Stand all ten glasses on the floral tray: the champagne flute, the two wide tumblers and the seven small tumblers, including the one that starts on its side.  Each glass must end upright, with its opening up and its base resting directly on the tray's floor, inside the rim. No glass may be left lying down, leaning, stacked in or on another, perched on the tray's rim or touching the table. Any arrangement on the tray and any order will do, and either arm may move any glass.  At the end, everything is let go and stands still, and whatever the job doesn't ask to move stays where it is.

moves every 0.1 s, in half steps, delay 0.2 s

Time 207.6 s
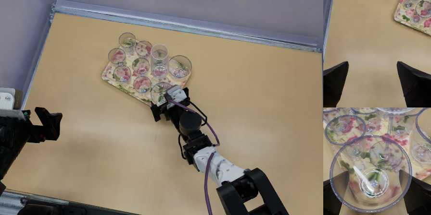C576 R497678306452524584587500549083 L416638284507551586600500492082

R543380437500504502500
R552362438496512501500
R566396441487518498500
R583446440479522496500
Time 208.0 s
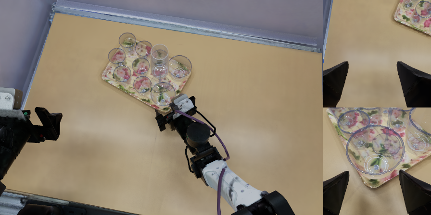C576 R500672298452524584587500549083 L416638284507551586600500492082

R592500438468526492500
R580538449466522490500
R580534449466524492500
R582518446471524495500
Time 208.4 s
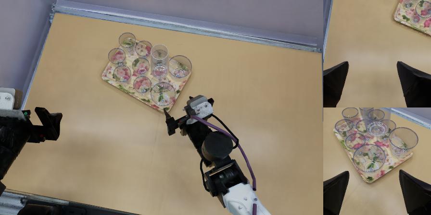C576 R508649292457520588590500544083 L416638284507551586600500492082

R593508440473526495500
R580506449477522496500
R578508449477522496500
R580518447473522497500
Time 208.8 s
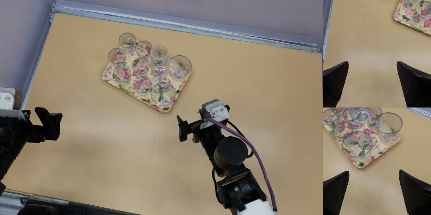C576 R518648286466530589593500536083 L416638284507551586600500492082

R591518441471526495500
R578514447475522496500
R578512447475522498500
R578512447475522498500
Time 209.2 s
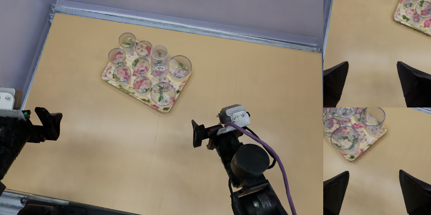C576 R530643280476535591597500526083 L416638284507551586600500492082

R584508446475524498500
R568498451480520500500
R557494457482516499500
R550496462484514501500
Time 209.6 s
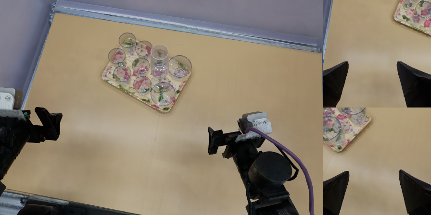C576 R541642274486542590599500516083 L416638284507551586600500492082

R546502465484512501500
R539502468486510501500
R529498472488508500500
R522498476490506502500
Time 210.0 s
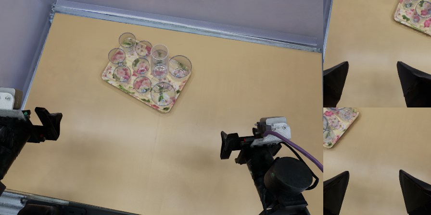C576 R548640270492545589600500509083 L416638284507551586600500492082

R520498478492504501500
R521498480492504501500
R519496480492504501500
R517494483494502501500
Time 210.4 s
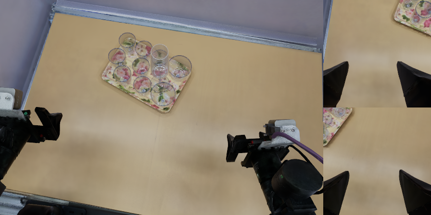C576 R553640268497549587600500504083 L416638284507551586600500492082

R511496484
R508498486
R502500489
R502500491
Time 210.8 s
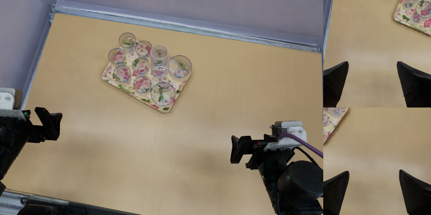C576 R555639266498550587600500502083 L416638284507551586600500492082

R502500491
R502500491
R501498494
R501498496
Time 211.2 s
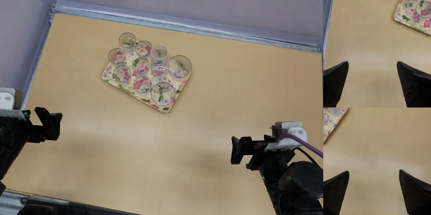C576 R555639266498550586600500502083 L416638284507551586600500492082

hold
hold
hold
hold
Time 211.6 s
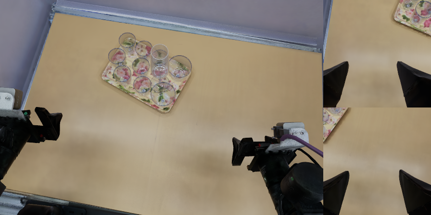C576 R556639265497551586600500503083 L416638284507551586600500492082

hold
hold
hold
hold
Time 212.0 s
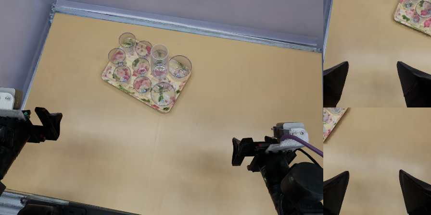C576 R556639265497551586600501503083 L416638284507551586600500492082

hold
hold
hold
hold
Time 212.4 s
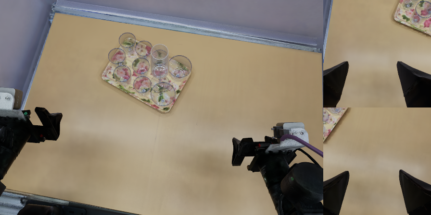C576 R556639265497551586600501503083 L416638284507551586600500492082

hold
hold
hold
hold
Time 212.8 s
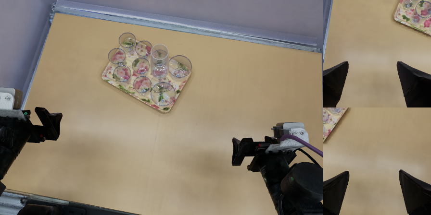C576 R556639265497551586600501503083 L416638284507551586600500492082

done
